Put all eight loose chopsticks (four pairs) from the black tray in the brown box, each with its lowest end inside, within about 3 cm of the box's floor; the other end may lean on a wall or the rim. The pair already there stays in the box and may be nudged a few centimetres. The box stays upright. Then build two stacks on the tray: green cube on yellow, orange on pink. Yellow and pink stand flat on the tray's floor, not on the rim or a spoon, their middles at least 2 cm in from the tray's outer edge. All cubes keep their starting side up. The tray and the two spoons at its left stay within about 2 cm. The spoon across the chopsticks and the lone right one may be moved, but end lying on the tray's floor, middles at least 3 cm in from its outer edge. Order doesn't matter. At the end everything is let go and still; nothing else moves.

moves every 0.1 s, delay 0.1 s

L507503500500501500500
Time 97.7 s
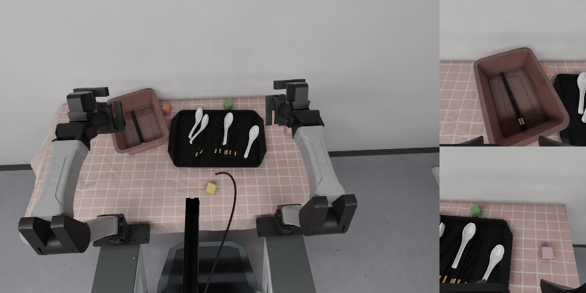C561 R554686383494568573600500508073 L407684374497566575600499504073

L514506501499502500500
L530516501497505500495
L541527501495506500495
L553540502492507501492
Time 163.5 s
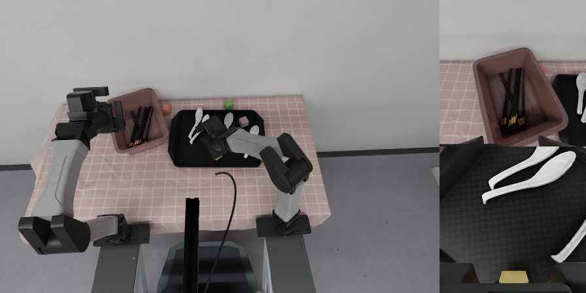C561 R496738371470587539580501560028 L407684374498566575600498504073

R504503506
R504500505
R505500505
R505500505
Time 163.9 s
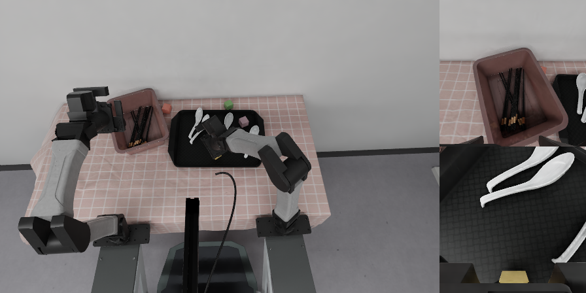C561 R496738372470587539581501559028 L407684374498566575600498504073

R505500505
R504500504
R502500502
hold
hold
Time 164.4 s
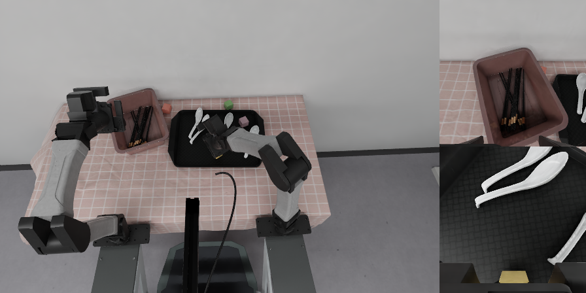C561 R497738373471587540582501558028 L407684374498566575600498504073

hold
R500503500
R501506500499500499500
R502509498
R503511497497499498500
R502507497
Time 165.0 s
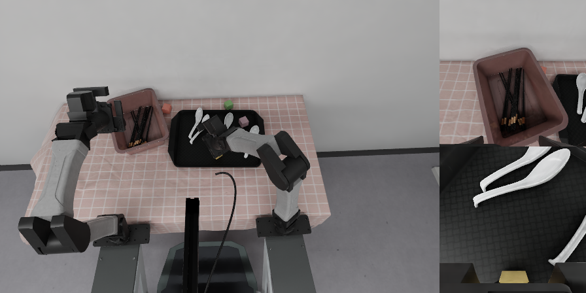C561 R497740373472588539582501558028 L407684374498566575600498504073

R501504498
R500501498500499500535
R500500498500499500535
R500500498500499500524
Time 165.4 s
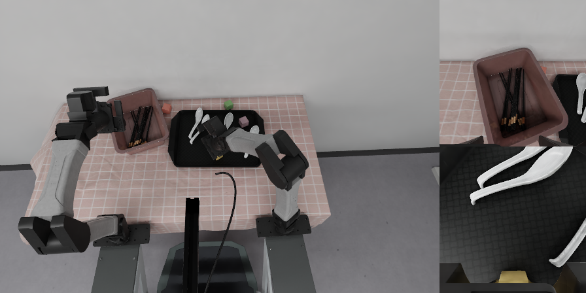C561 R497741373473588538582501557050 L407684374498566575600498504073

hold
hold
hold
hold
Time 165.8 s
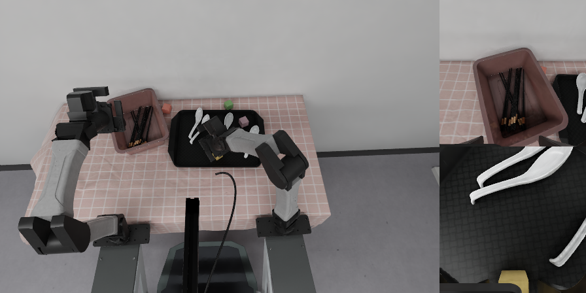C561 R498742372473588538582501557064 L407684374498566575600498504073

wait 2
R498491501502499501500
R497484503503500503500
R495468506507500506500
R492452509511500508500
R494448510511501508500
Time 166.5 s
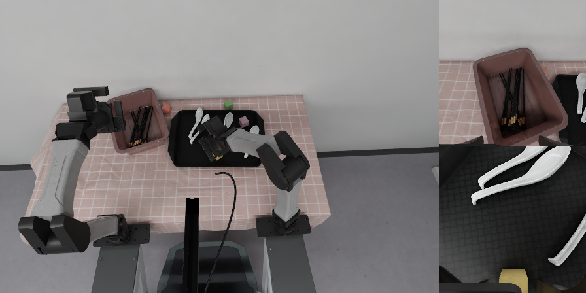C561 R497737373470586542582501557064 L407684374498566575600498504073

R496453509509501506500
R503462521506505505500
R508464538506508505500
R514465563508512507500
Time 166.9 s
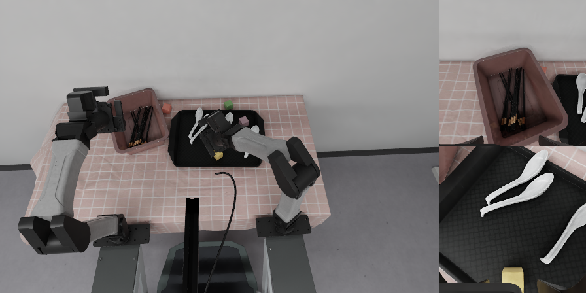C561 R498728375468583546583501556064 L407684374498566575600498504073

R519472577508514507500
R523489580506514505500
R523498579505513505500
R521502578505512505500
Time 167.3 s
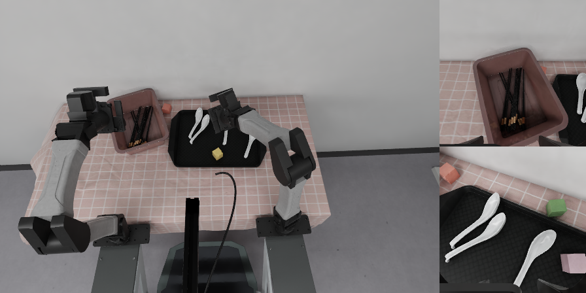C561 R506723403473577558592503539064 L407684374498566575600498504073

R519501579506512506500
R516506572507511506500
R514511564506511506500
R508515543504509505500
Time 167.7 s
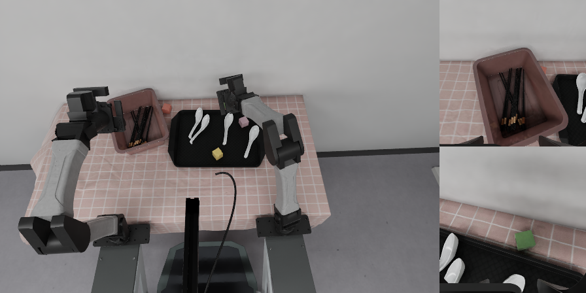C561 R512727424478573565596504528064 L407684374498566575600498504073

R503516529503507504500
R499513518502504503500
R497509516502503502500
R498502514502502502500
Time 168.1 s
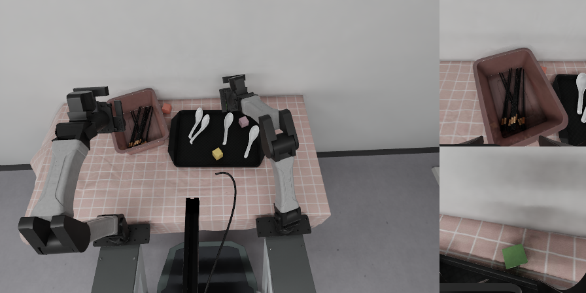C561 R513734431479572567597507523064 L407684374498566575600498504073

R499497512502502502500
R499493512503502502500
R499492512503502502500
R499493511503502501500
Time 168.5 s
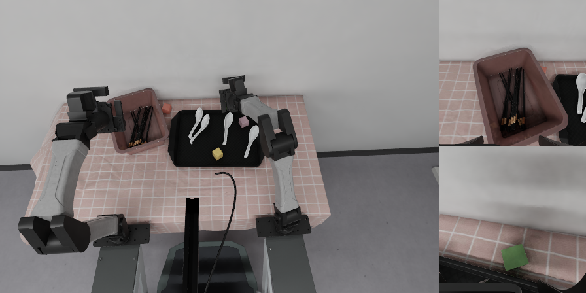C561 R513736431479572566597507523064 L407684374498566575600498504073

R499493511502502501500
R500495508
R501499504
R502503500
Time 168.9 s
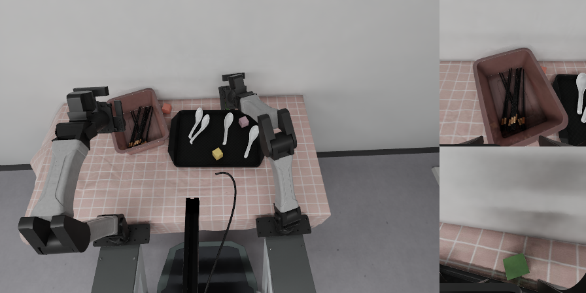C561 R512733434479569569597508522064 L407684374498566575600498504073

R502504499
R502502499
hold
hold
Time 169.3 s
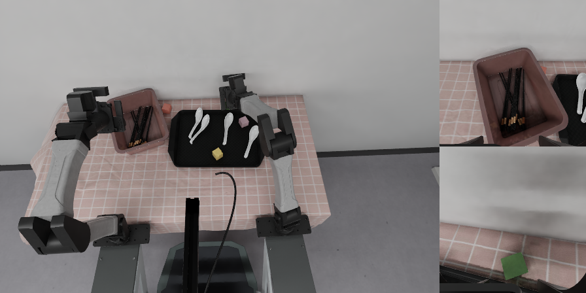C561 R513734434480570568597508521064 L407684374498566575600498504073

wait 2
R499502504
R498505507
R497509510
R497514510
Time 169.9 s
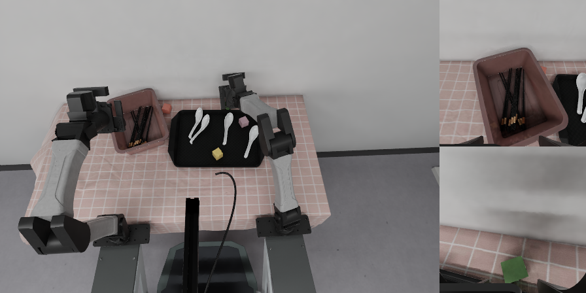C561 R512734436480570569597508521064 L407684374498566575600498504073

R498516510
R498516510
R498514509
R498511508
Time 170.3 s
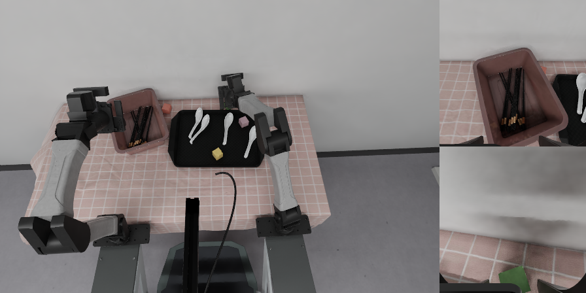C561 R511739439480570568597508521064 L407684374498566575600498504073

R499507505
R499503503
hold
hold
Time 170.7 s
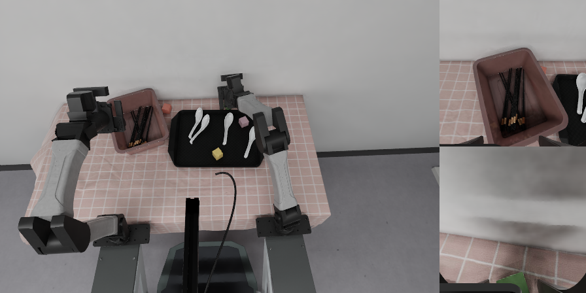C561 R511741441480570568598508521064 L407684374498566575600498504073

R500502500
R500503499
R500503499
R500502499
R500502499
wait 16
R500502499500500500460
R500502499500500500460
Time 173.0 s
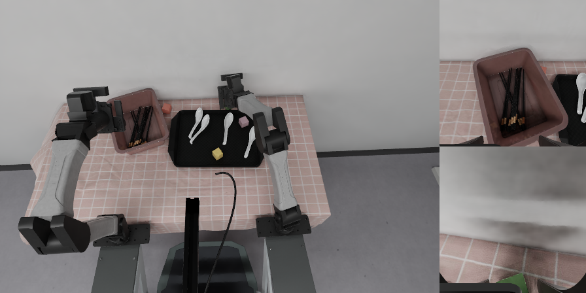C561 R511741441480570569598508521049 L407684374498566575600498504073

R500502498499500500474
R500503498499500500488
R500502498499500500488
R500502498499500500488
R500494499501500500490
R500485501502500501490
R499469503505500501490
R498453506508500502490
R494444501508498502490
R489435496508496502490
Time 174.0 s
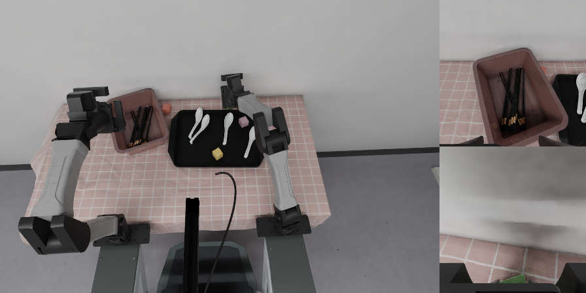C561 R511741441480570569598508521036 L407684374498566575600498504073

R484432476508494503490
R481434457508492502490
R475444437506490502490
R467452428506488502490
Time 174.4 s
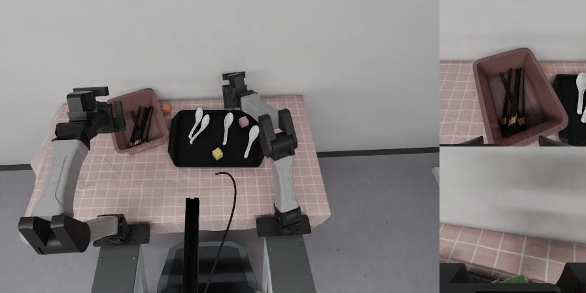C561 R512730431478570568597507523036 L407684374498566575600498504073

R466461423506488502490
R469467422505489503490
R473472424505490503490
R474475426505491503490
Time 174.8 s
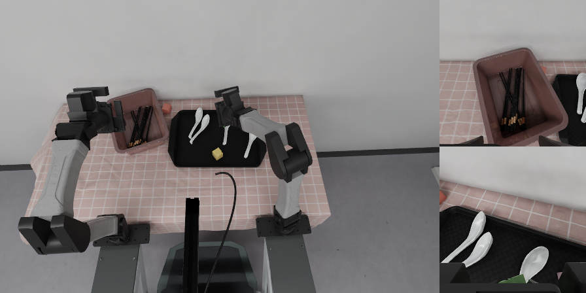C561 R504725400469571563592507538036 L407684374498566575600498504073

R476482432504493503490
R478489437504494503490
R484497457504496504490
R489503474504498504490
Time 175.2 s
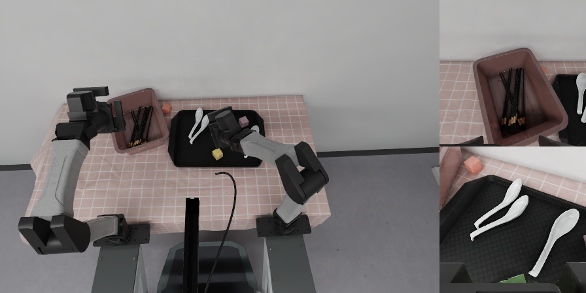C561 R499726379463571560588507546036 L407684374498566575600498504073

R493503491504500504490
R494501496504501503490
R493495500504501503490
R493492500503501503490
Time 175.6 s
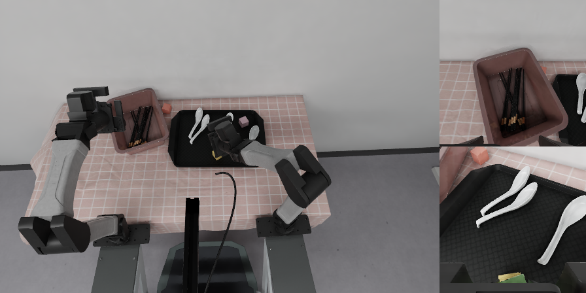C561 R498731374461570560588507548036 L407684374498566575600498504073

R494492500502501502490
R493492500502500502490
R493492500502500502490
R493492500502500502490
R494492501502500502490
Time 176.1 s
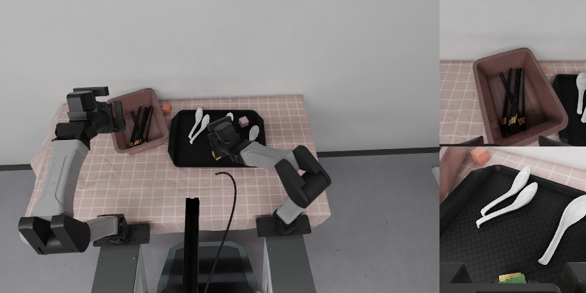C561 R498731374461570561588507548036 L407684374498566575600498504073

R496492502
R497492502
R497492502
R498493502
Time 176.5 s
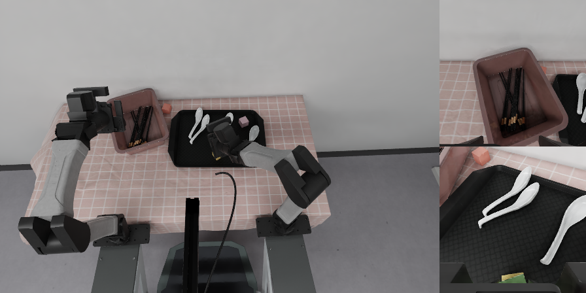C561 R497731373461569561588508547036 L407684374498566575600498504073

R498493503
R498493503
R498494502
R499495502
R499496502
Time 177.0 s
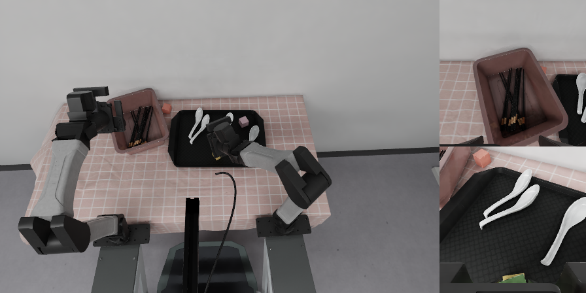C561 R497730374461569561588508547036 L407684374498566575600498504073

R499498502
R499498502
R499498502
R499498502
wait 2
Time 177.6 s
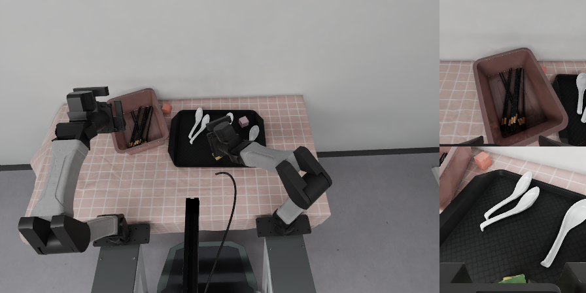C561 R497729374460568562588508547036 L407684374498566575600498504073

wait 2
R501503499
R501506499498500499490
R502508498
R502510498497500498490
R502510498497500498490
R502510498497500498490
R502510498497500498528
R502510497497500498528
R502511497497500498521
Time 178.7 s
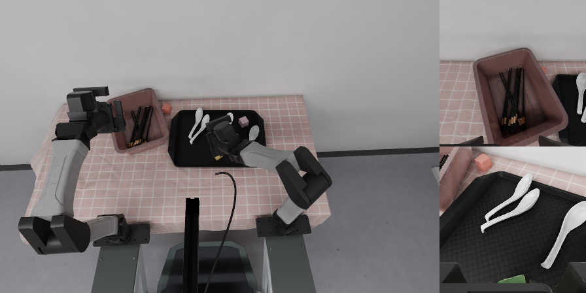C561 R496728374460567562588508547063 L407684374498566575600498504073

R502511497497500498500
R502510497497500498500
R502508498
R501504499
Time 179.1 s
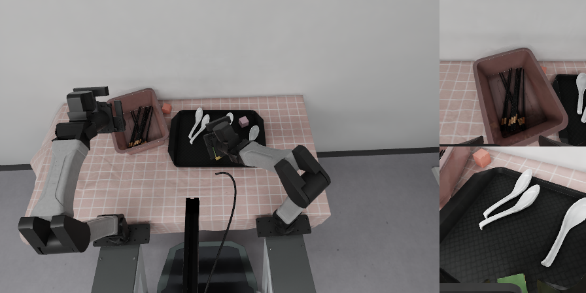C561 R497730374461569561588508547064 L407684374498566575600498504073

R500494500501500501500
R499485501503500503500
R498469503507500506500
R496453505511500509500
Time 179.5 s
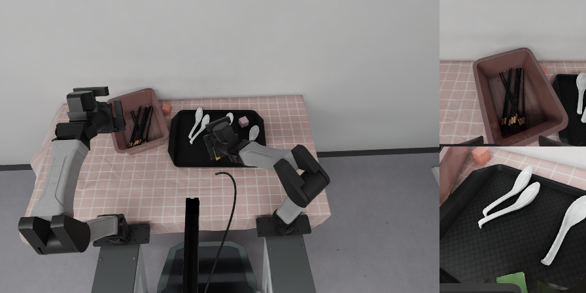C561 R497730374461569561588508547064 L407684374498566575600498504073

R497448508511500509500
R499454509509499507500
R488466520507496506500
R476473531507492507500
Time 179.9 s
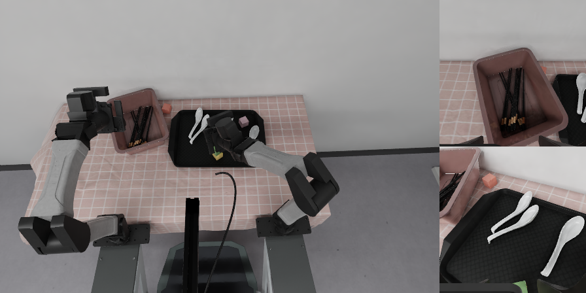C561 R494717377455560566587511549064 L407684374498566575600498504073

R462484547508488507500
R453499555508485506500
R450510557506484504500
R450514557506484504500
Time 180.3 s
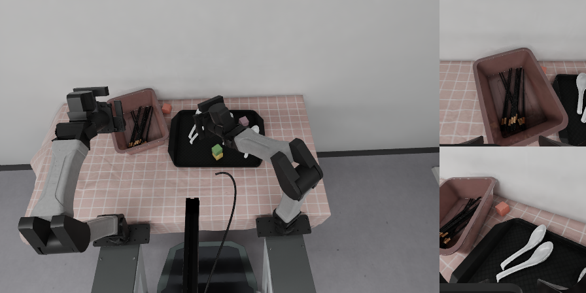C561 R479715394443551565580514559064 L407684374498566575600498504073

R449511558507484505500
R449509558508484506500
R450512556508484506500
R452515555509484506500
